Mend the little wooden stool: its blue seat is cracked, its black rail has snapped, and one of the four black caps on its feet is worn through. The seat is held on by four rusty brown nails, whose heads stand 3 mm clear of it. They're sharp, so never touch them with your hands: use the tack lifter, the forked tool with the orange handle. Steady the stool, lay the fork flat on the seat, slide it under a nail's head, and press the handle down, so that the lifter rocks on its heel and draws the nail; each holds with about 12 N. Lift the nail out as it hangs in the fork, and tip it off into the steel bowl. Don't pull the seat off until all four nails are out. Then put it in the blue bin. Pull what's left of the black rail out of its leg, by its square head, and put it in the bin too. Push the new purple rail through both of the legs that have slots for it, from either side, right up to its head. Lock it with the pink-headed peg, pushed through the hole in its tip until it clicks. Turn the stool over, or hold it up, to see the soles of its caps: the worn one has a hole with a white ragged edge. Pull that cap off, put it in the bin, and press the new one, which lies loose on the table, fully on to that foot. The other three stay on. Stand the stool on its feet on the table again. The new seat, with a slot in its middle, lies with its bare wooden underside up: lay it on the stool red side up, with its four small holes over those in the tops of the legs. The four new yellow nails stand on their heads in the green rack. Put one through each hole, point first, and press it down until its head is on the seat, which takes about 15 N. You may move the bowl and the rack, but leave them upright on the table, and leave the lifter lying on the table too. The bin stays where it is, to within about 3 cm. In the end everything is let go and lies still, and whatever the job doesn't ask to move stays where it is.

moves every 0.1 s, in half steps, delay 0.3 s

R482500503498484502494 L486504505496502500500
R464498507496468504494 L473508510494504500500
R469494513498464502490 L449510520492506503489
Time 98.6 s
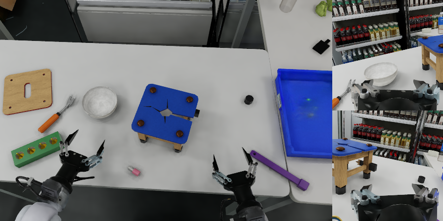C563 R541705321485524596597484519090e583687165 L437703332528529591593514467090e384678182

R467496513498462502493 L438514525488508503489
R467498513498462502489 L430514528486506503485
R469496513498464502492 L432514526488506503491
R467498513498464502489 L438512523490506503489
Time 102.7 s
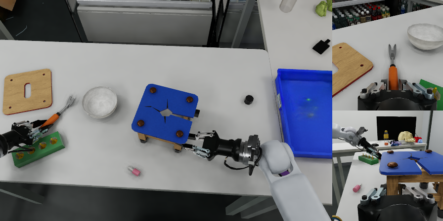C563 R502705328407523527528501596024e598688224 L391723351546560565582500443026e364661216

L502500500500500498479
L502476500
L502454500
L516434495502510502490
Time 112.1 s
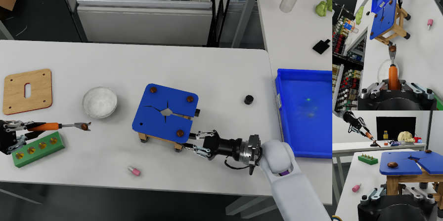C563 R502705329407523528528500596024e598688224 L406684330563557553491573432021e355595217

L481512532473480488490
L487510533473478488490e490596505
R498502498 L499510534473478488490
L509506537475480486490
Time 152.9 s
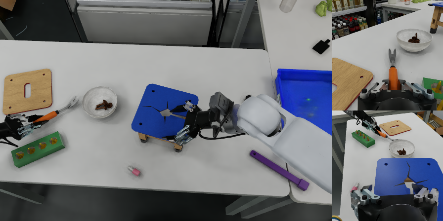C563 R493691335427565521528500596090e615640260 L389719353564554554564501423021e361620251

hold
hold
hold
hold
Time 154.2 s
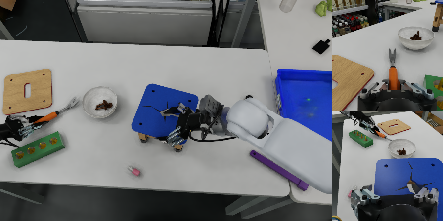C563 R487696336428565522530501595084e612640263 L388721353563554555565501424022e361621252

R498500500500500500460e499476508 L500478494
R498500500500500500460e499470510 L493456491
R502488500 L496436494502496500500
R502476500 L505430494502494498500
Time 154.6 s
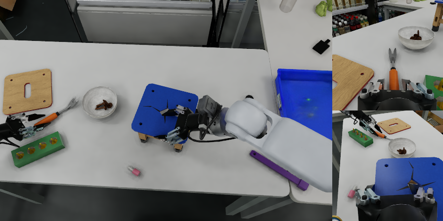C563 R487696336428565523530501595077e611638264 L389721353563555555565501424039e361620252

R502466502 L514424495502492496500e473498420
R502474504e504462506 L510452497e484506447
R531484506500508502490e521460488 L532460497504494498500
R563492509500516500490 L549468488502490500500
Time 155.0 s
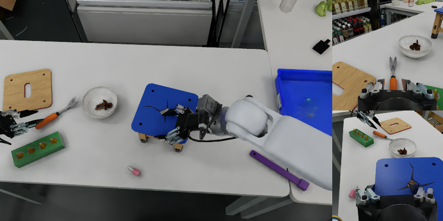C563 R487694336428566522530501595077e612634265 L387709352561556556567501426039e357617241

R567494511500518500490 L557464485502490496500
R561494507500516500490 L569476484502492496500
R565494509500518500490 L575488482502492498500
R573496512500520500490e535476457 L584496475502492496500
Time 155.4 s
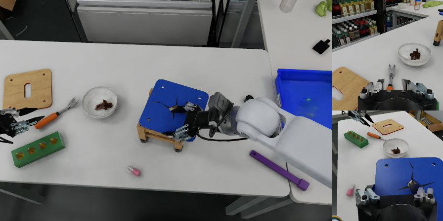C563 R495691337430566527537501593077e617630261 L392702350557555561573502431039e354618229

R571498510500520502490e533474457 L580496475502492496500
R571500510500520502490 L578498474500492498500
R571502508498518502490 L574502474500492498500
R569502508500518502490 L574502474500494496500
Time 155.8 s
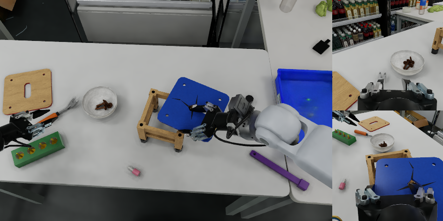C563 R507691339434566535547500588077e622628253 L403700348553553566577502437039e353620222

R571502510500520502490 L568504474498492496500
R569504508498520502490 L564504475498492498500
R569504510500520502490 L564504475500494498505
R571504510500520502490 L564504477500494498505
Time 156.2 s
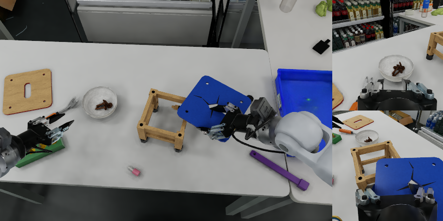C563 R524692341440566544559500581077e628626243 L418700344548552571582502443039e352621220

R569504510500520502490 L562504479498494498500
R569502512500520502490 L560502479498496498500
R569504512500520502490 L557502479500496498500
R571504512502520502490 L555504480500496498500
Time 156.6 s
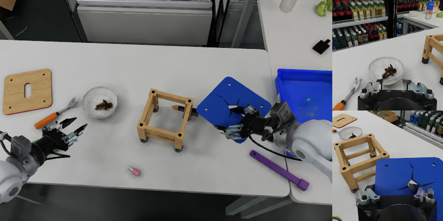C563 R536694342445567550568500573077e632625236 L427700342543551575586502449043e353620221

R571504512500520502490 L552504478498496500500
R573506512500522502490 L551504480498496500500e506508530
R573506514500522502490 L551502480500496498500e506510530
R573506512500520504490 L547500484500496498500
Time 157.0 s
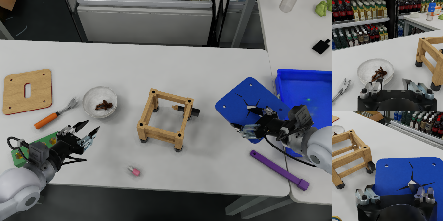C563 R552695345454567558578500562077e634625228 L439700339539550577589501454043e354619229

R575504514502520502490 L547500484500496498500
R577506514502522502490 L545500484500496498500
R573506512500522502490 L543502484500496498500
R575508512500522502490 L541502485
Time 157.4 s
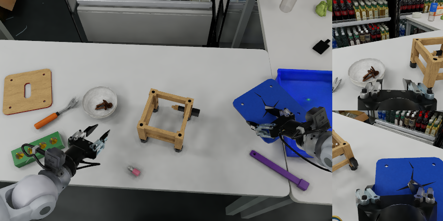C563 R567697347462567564586500552077e636624222 L447700336536550579591501458043e355620236

R575508512500520502490 L541502485498498500500
R575508512500520502490 L537500487498496500500
R577506512500522502490 L539498487500496498500
R577506512502522502490 L535500487e515518533
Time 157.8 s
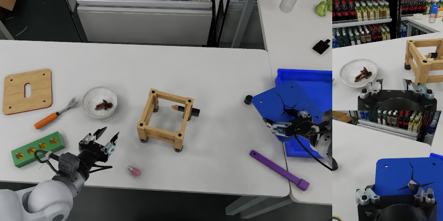C563 R579699349470567568591500541077e636624219 L453700334534549580592501461043e357620243

R577506512502522502490 L535502487500498498500e515518531
R577510512500522502490 L531500489
R577508512500522502490 L535500487500498500500
R577514510502520502490 L531500489500496500500
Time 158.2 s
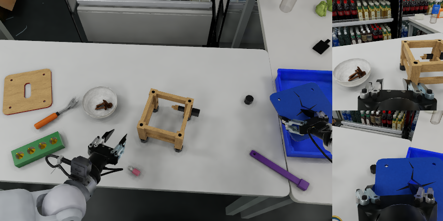C563 R596701351480567572596500527077e637623216 L460700332530549582594500465043e361622252

R577522510502520502490 L537500487500498498500
R563524505500518500490 L527500490
R537542505500512500490 L525502490498498500500
R514560505500506502490 L523502492500496500500
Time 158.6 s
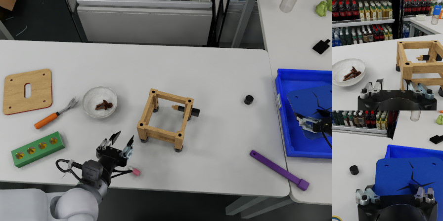C563 R608702353488567574599500516077e637623215 L465700331528549583595501468043e365624258

R512568499 L527500492
R510556499 L522502494500500498500
R506542502 L516502499
R504536500 L512504499500498500500
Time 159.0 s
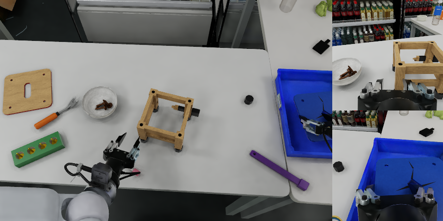C563 R617712354494567574600500509077e636625218 L470700329526549583595500470043e369627265

R504530500 L510504499e509516507
R502516502 L508502499e504512502
R502506502 L506504505
R504498504e500506496 L509506509
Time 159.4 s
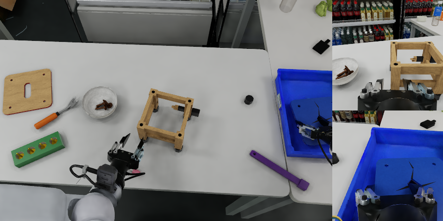C563 R617721354494567574600500508077e636627221 L473700329525548584596500471043e372629268

R502498502e500506496 L511508509
R504496502 L507508511
R504496502 L505508512
R504496502 L505508512
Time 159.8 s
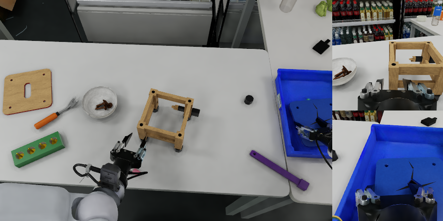C563 R617723353494567574600500508077e635628222 L474701330525548584596500471043e373630269

L505506508
L502504504
hold
hold
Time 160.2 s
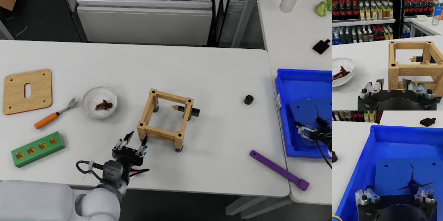C563 R617722354494567574600500508077e635628222 L475703332525548584596500471043e374631271

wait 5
R500500500500502500514 L503506508
R500500500500502500514 L505512518
R498500500500500500513 L506512524
L504512524
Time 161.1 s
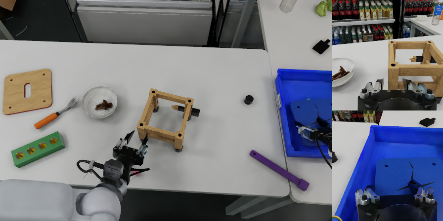C563 R618722354495567574600501507077e635628221 L476703333525548584596500471043e375631271

R501488486 L504514524
R504474472 L504514524
R500450478 L503508514500498500460
R493432493500498500500 L500502506500498500460
